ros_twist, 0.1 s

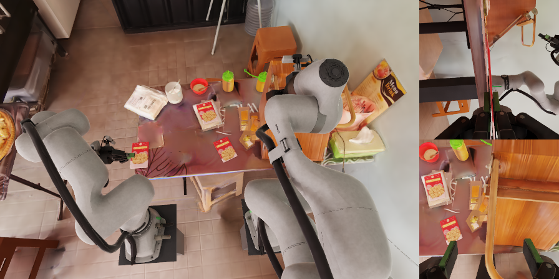R 344 -325 410, 49 1 -87, 1 -100 0, 86. L 345 361 4, -3 -100 1, 0 1 100, 2. Camera -182 -32 1103, 47 -1 -88, -7 -100 -2

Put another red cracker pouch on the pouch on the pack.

right_twist: {linear: {x: 0.000, y: 0.000, z: 0.000}, angular: {x: 0.00, y: 0.00, z: 0.00}}
right_gripper: {position: 0.086}
left_twist: {linear: {x: -0.003, y: -0.001, z: 0.015}, angular: {x: 0.03, y: -0.01, z: 0.02}}
left_gripper: {position: 0.000}
